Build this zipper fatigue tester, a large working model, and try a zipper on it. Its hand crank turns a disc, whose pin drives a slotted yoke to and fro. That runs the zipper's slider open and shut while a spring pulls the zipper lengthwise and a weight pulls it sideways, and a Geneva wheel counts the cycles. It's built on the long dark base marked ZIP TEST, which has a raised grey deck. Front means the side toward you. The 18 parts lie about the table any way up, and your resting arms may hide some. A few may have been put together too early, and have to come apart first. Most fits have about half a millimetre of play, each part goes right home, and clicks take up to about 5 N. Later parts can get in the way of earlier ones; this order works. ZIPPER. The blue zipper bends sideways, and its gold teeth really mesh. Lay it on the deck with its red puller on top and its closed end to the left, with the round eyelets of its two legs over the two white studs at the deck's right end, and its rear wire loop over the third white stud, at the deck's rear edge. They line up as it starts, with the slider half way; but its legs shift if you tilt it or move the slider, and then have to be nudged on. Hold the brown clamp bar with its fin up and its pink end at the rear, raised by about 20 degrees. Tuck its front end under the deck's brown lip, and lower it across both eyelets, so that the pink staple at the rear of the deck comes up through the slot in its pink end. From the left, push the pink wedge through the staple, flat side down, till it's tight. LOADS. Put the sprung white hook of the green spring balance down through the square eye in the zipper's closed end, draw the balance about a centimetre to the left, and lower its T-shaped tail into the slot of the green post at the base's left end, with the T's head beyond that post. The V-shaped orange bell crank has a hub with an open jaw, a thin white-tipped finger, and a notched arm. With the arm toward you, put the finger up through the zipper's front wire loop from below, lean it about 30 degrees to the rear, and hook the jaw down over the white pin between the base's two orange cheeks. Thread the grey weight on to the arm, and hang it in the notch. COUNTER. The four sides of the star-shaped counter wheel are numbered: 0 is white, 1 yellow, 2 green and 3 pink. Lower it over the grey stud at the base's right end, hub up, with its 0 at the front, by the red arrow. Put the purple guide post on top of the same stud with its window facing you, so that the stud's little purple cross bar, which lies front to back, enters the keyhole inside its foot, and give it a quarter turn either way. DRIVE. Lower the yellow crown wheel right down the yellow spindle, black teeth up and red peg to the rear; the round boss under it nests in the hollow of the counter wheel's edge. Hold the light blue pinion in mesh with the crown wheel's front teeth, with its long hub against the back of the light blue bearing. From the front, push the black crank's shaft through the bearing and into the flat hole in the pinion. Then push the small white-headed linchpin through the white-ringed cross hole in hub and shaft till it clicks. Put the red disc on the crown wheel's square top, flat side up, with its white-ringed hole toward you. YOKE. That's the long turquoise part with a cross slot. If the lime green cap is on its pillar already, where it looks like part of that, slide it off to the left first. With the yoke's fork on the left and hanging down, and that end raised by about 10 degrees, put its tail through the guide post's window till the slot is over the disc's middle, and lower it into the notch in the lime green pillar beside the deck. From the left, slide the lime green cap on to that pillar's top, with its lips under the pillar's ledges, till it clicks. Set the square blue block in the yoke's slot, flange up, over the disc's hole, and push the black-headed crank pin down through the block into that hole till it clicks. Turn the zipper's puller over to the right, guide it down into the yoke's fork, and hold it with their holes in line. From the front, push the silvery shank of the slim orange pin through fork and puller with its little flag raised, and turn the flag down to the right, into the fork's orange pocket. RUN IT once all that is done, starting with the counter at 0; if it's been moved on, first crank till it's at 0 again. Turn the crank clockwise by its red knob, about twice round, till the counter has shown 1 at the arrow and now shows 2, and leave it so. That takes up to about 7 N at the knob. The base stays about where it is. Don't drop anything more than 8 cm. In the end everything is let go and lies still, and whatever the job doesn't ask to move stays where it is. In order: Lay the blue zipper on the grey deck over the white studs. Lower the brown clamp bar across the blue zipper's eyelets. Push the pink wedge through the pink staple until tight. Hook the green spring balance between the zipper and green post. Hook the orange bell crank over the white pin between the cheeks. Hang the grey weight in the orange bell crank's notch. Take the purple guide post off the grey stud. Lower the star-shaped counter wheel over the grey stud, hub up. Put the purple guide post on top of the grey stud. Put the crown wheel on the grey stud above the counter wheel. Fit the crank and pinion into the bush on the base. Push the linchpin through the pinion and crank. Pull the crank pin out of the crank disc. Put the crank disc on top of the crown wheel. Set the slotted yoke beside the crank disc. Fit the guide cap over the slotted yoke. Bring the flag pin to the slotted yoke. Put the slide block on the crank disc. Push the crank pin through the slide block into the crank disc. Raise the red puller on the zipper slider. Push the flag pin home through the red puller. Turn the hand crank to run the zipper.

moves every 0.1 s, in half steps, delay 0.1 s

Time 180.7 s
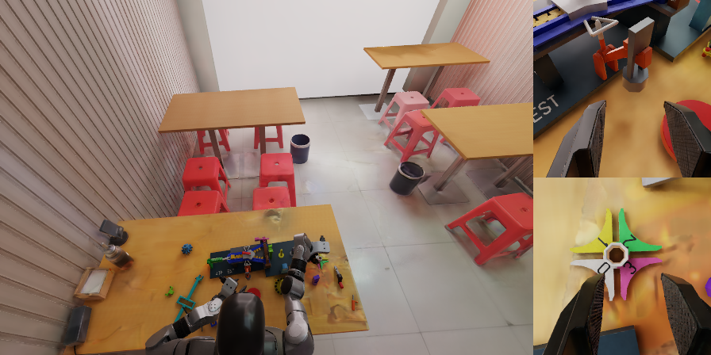C548 R547763358548588496495498400038e516724315 L464759331549550571582500443041e405726271

R495480518504492494500
R499484514504494494500
R499488508
R500492506
